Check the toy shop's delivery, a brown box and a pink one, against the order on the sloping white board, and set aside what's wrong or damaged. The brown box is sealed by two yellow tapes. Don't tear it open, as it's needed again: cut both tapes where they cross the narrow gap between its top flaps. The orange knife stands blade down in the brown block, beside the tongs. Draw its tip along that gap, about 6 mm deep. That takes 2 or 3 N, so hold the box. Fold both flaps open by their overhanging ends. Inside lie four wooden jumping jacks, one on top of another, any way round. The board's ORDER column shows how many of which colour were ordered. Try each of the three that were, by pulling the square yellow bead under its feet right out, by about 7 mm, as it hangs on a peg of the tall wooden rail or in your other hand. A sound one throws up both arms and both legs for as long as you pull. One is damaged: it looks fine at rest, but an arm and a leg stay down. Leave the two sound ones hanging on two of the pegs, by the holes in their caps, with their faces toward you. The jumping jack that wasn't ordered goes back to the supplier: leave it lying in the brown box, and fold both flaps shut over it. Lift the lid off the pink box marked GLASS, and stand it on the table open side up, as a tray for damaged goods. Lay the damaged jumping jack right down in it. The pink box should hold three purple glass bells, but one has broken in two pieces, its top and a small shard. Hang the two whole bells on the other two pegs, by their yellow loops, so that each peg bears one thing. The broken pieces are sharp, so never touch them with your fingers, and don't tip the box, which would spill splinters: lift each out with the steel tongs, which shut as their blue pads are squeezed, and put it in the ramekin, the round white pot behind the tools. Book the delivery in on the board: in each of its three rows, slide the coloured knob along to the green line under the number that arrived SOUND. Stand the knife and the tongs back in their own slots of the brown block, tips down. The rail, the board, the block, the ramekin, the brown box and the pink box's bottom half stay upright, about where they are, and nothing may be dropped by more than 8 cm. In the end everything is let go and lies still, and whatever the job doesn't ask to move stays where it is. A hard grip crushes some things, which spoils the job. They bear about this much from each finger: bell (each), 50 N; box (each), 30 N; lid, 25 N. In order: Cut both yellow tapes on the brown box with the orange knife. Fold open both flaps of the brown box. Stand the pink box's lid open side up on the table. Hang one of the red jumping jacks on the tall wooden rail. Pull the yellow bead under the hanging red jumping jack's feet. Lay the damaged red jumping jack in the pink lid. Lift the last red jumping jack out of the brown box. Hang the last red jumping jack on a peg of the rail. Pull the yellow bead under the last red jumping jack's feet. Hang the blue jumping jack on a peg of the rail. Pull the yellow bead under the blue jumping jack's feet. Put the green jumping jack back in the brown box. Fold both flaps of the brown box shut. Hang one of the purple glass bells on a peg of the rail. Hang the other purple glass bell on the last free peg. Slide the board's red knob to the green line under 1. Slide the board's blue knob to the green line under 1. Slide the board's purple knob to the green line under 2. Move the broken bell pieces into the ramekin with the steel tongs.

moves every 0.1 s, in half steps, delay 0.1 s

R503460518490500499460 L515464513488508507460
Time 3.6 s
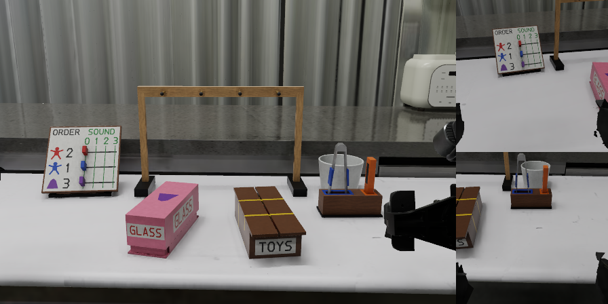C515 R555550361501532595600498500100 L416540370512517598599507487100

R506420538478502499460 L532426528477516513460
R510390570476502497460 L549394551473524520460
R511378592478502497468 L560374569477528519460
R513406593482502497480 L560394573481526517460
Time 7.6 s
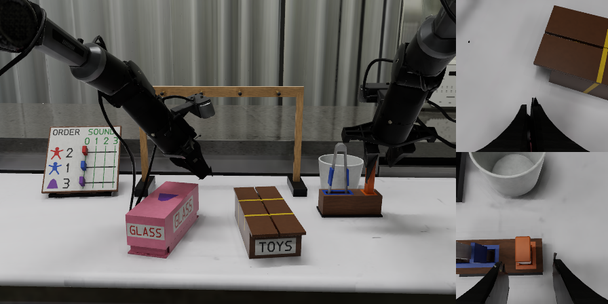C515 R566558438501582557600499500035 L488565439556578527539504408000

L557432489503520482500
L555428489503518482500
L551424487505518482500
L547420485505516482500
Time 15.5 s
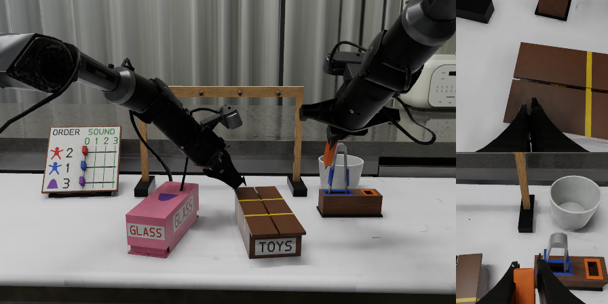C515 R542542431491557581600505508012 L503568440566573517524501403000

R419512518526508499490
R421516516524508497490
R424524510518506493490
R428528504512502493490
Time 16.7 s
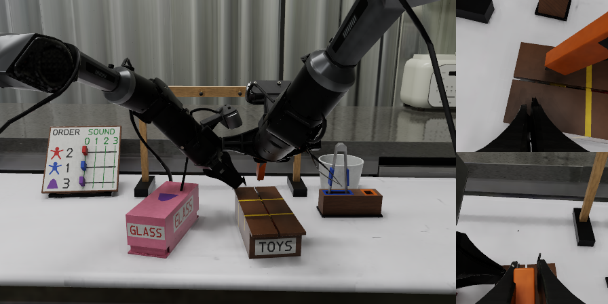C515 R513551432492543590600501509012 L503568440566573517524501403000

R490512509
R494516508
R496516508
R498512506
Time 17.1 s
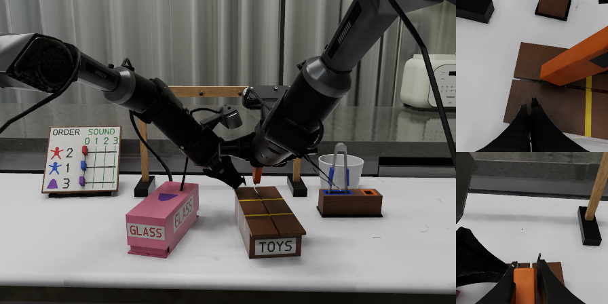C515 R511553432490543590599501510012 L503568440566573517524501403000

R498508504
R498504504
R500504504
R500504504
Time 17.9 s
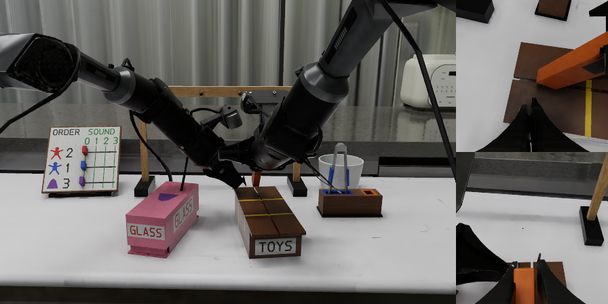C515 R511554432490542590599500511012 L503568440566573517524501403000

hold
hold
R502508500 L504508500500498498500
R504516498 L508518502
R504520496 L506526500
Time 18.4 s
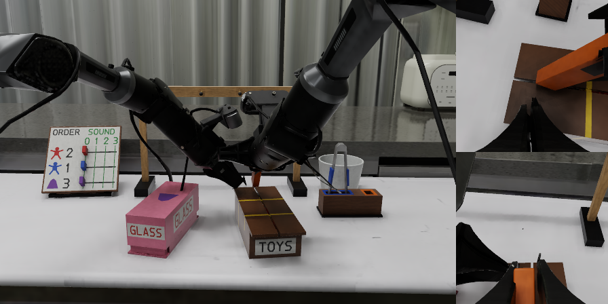C515 R511555432490541590599499512012 L503568440567572518526501403000

R506520494 L506532498
R506512492 L504528494
R505512488 L502520494
R507514484 L502512494
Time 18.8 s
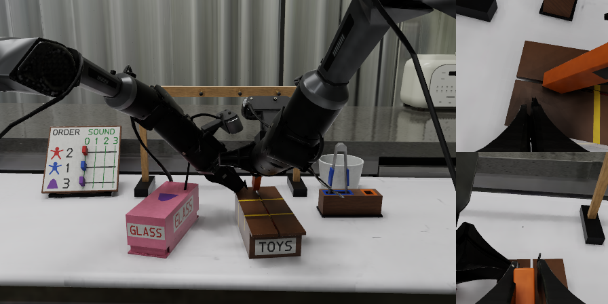C515 R511556432490540591599500511012 L503570441567572519527500404000

R509514481 L502512494
R509514479 L502512494
R509516477494500500490 L502512494
R507510480 L502512494
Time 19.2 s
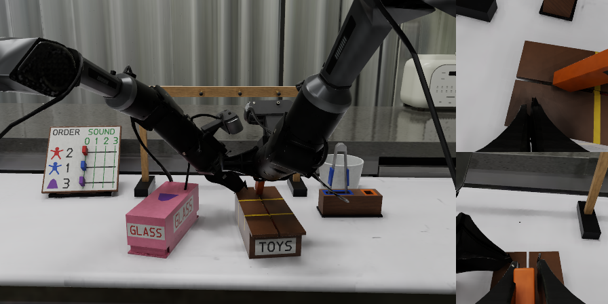C515 R513558430490540591599499511012 L504570441567572519527501404000

R507506480 L502510494
R507506484 L500510494
R505506490 L500510494
R506506494 L500510494
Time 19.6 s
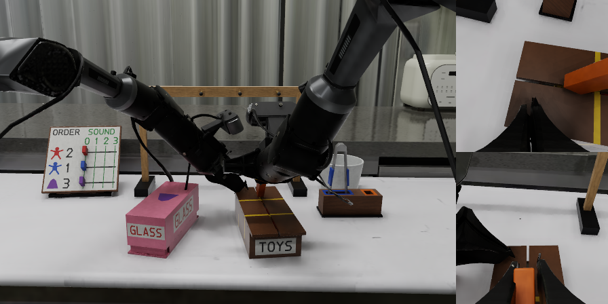C515 R513558428490540591599500511012 L504570441567572519526501404000

R504506494 L500508494
R504506494 L500508494
R506506494 L500508494
R504506494 L500508494
R504504496 L500508496
R504504498 L500506496
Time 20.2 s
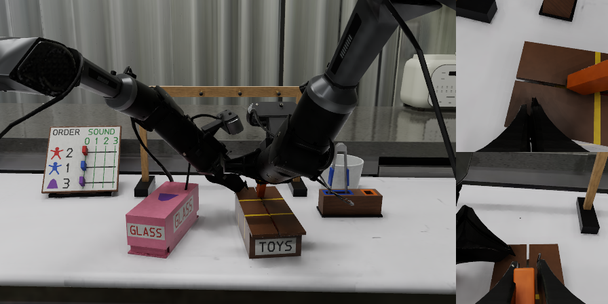C515 R513558427490540591599500511012 L504570441567572519526502404000

R502504500 L500506496
R502504500 L500506496
R502504500 L500506496
R502504500 L500506496
R502504500 L500506496
L500506498
R502504500 L500504498
L500504498
L500504498
L500504498
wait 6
R500504492
R499506482
R498506472
R500506464
R500506462
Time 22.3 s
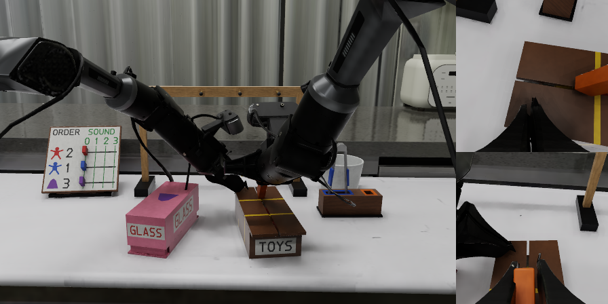C515 R513558425490541591599500512012 L504570441567572519526502404000

R500506460
R500508458
R500508456
R500508456
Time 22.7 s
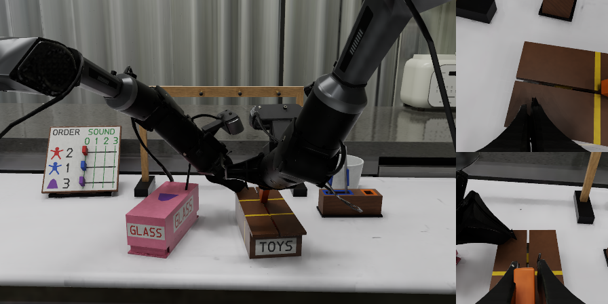C515 R514558419490541591599499511012 L504570441567572519526502403000

R500508456
R500508456
R500508458
R500508458
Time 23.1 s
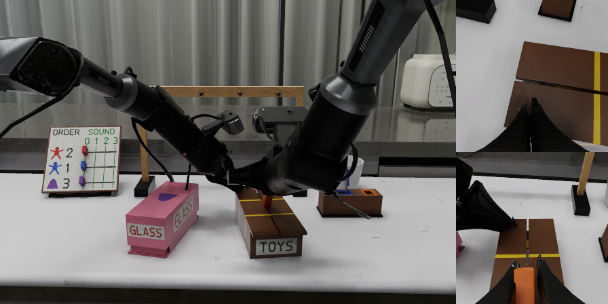C515 R515558413490541591599499511012 L504570441567572519526502403000

R500508458
R500508458
R498508458
R498508458
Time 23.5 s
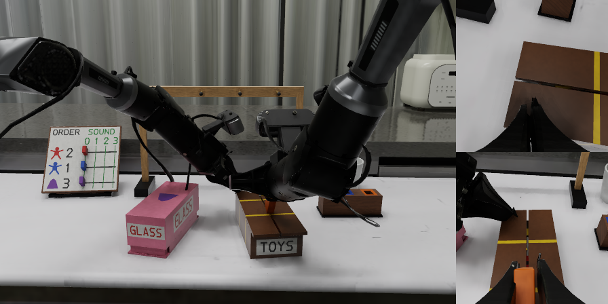C515 R516558408490541591599499511012 L504570440567572519526502403000

R500508458
R500508456498500500490
R500508456
R498508468
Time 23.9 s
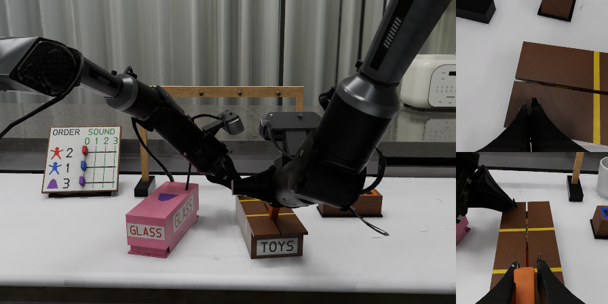C515 R516558402491541591600500510012 L504570440567572519526502403000

R495508482
R493508490
R494508492
R495490488
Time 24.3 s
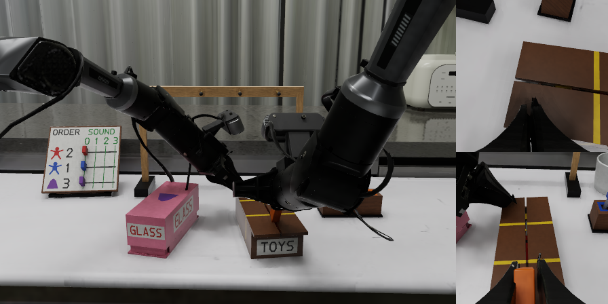C515 R517558400491541591600501509012 L504570440567572519526502403000

R495470484
R499468480
R501468482
R501476484
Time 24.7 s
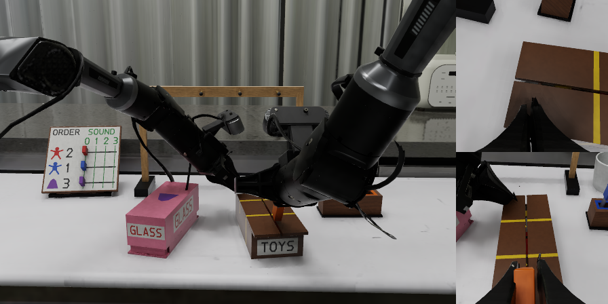C515 R518555397491543590600500509012 L504570440567572519526502403000

R497478486
R493480488504496500490
R493480488504496500490
R493482488504496500490
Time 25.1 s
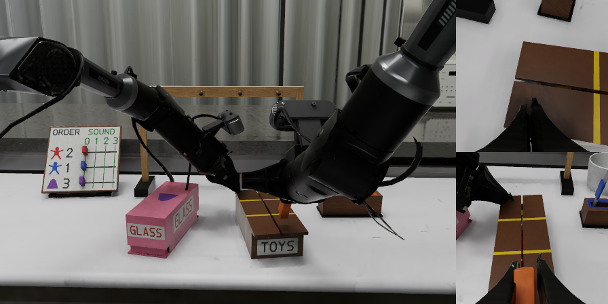C515 R519553394492544590600500509012 L504570440567572519526502403000

R493484490506496498490
R490486497506496498490
R488488501506496498490
R488488505506496500490
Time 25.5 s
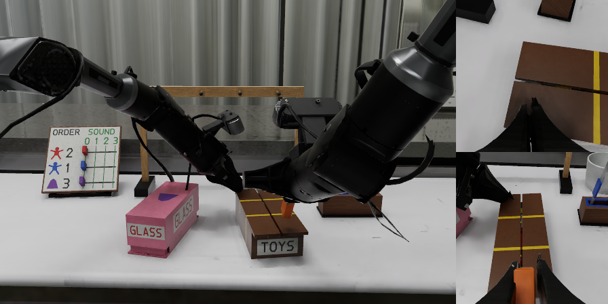C515 R520553392492544589600500509012 L504570440567572519526502403000

R488488505506496500490
R488488505506496500490
R486488505506496500490
R488490505506496500490
R492490504
R494492504
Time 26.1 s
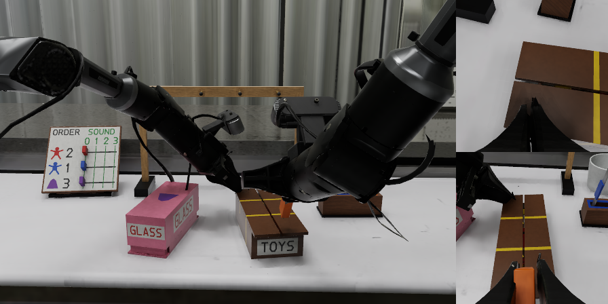C515 R519552392491543590599500510012 L504570440567572519526502403000

R496496504
R498498502
hold
hold
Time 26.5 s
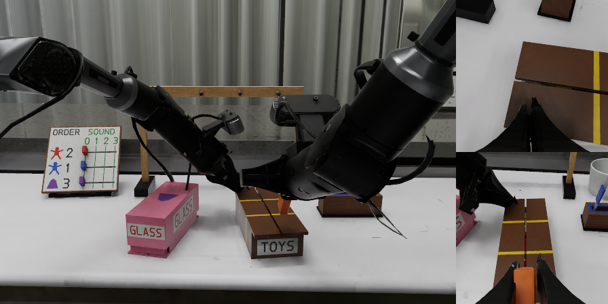C515 R519551392490542590599500511012 L504570440567572519526502403000

R517486521500508506490 L492486498500490498540
R538470540501514512490 L488470497500480496540
R553462551501520518490 L484456495500474492540
R540470538501514514490 L492454494502480492540
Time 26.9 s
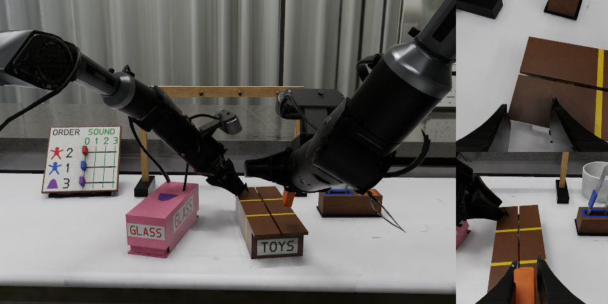C515 R523548397495540591600504504012 L501570440565572523534500406043

R542474538493508518490 L492438496505478490540
R550476543485504523490 L490422501509472487529
R555476547479502525490 L488408505511468485513
R557484547475498521490 L482398507515464483500
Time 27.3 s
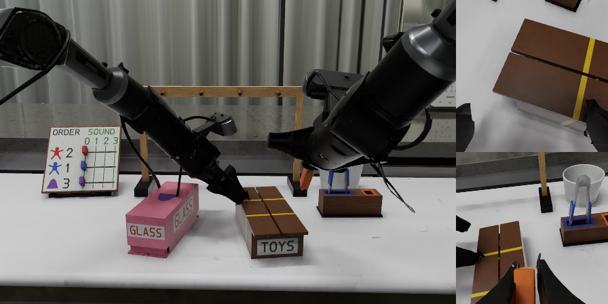C515 R530545404496543590599513498012 L499571435562574526542496409086

R559492545471496518490 L477388513517462481500
R561496545469496516490 L471386516519460481500
R561500545465494514490 L464394510519458483500
R561504545461492514490 L458404502517456485500
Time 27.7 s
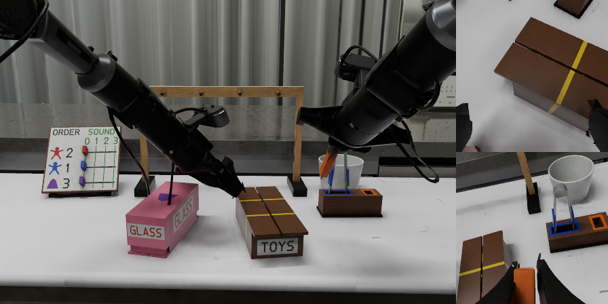C515 R541543413492555583598521495012 L495565430559572535556495417087

R552504537463492512490 L460412502517458485500
R552502535461490510490 L454420499517456487500
R554502537459488510490 L448426493517454487500
R542498528466488510490 L454430501517460489500
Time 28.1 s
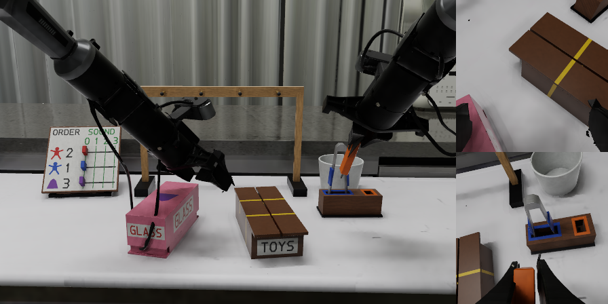C515 R553544423487572569597522495012 L487561423552571548573494432087

R538494530466486508490 L448432497519458489500
R536490536462484504490 L441434491521456489500
R525488525470486506490 L450436499522462491500
R524488529476490505490 L452446501522464493500
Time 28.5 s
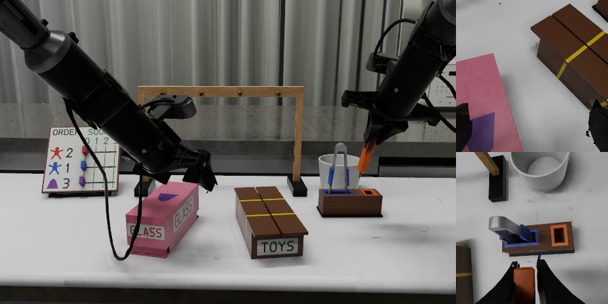C515 R561546431485582556598519499012 L480559417544570557583493444087

R520484537480490505490 L450454499522464495500
R521480549482490503490 L446460495522462497500
R514494537486494507490 L456476504520464499500
R505504522490496509490 L469486516518468501500
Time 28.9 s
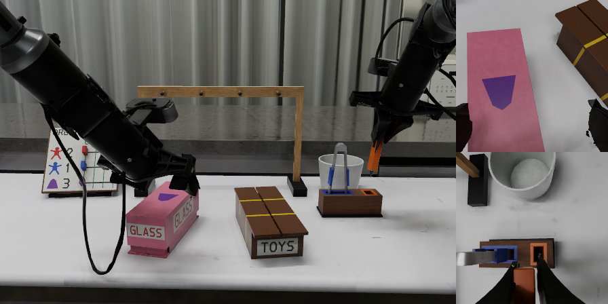C515 R567548441486588546599515502012 L473560410534568565591494459087

R499506510493498512490 L479490523518472503500
R494496506497500512490 L483492527518476505500
R492486502499500512490 L486494529516480505500
R490478499501500512490 L488490529516484505500
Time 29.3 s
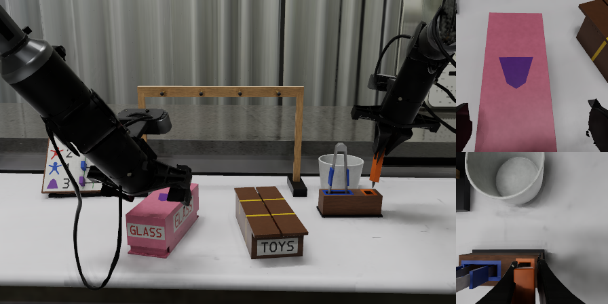C515 R570556446486590542599515501012 L470564408524568569595496470087

R488468495501500512490 L492482531516488505500
R487466489501498512490 L494474532516492503500
R485470487501498510490 L494468534516494503500
R485476485501498510490 L496466534518496503500
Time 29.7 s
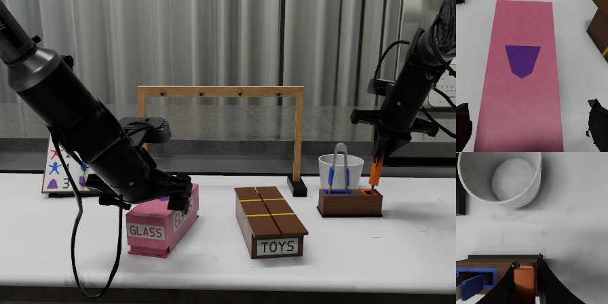C515 R570557448486590542599516501012 L469566408520569570597497474087

R485480485501498512490 L496466534518496503500
R485484485501498512490 L496466534518496503500
R485484485501498510490 L498468532516496501500
R487482483501498510490 L499476524510498501500
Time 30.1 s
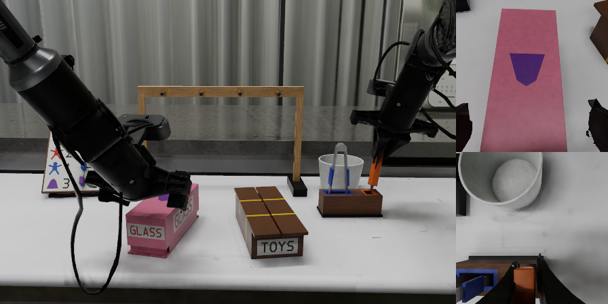C515 R570558448485590542599516501012 L468565410519566572597499475087

R487474483501498510490 L501486514
R487468485503498510490 L500494506
R487468485503498510490
R487468485503498510490
